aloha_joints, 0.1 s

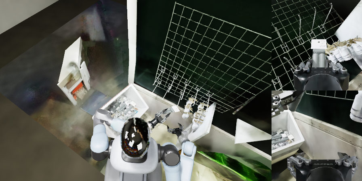R joints -110 78 71 135 17 -32 -40, 300 -325 556, 78 23 -58, 27 -96 -2, 104. L joints 5 -74 76 -113 -15 12 -57, 349 -258 731, 61 -75 25, -56 -63 -54, 42. Camera -115 -4 1821, 51 2 -86, 7 -100 1
[0.093, -1.284, 1.328, -1.969, -0.258, 0.216, -0.995, 0.40, -1.918, 1.368, 1.237, 2.356, 0.295, -0.561, -0.692, 1.00]

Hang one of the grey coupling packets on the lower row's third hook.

[0.105, -1.293, 1.309, -1.951, -0.254, 0.213, -0.981, 0.35, -1.918, 1.368, 1.237, 2.356, 0.295, -0.561, -0.692, 1.00]
